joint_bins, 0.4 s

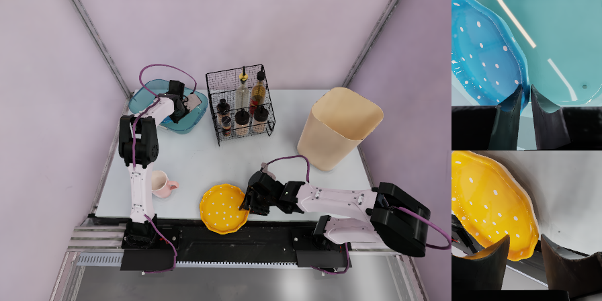R joints 59 74 30 -15 -2 71, 107 -45 36, 24 46 -86, -14 -86 -49, 42. L joints -8 134 106 -33 -8 45, 543 279 42, 51 7 -86, -66 -60 -44, 11. Camera -124 8 849, 51 3 -86, 1 -100 -3

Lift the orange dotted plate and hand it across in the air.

128 128 128 128 128 128 125 128 128 128 128 128 128 0
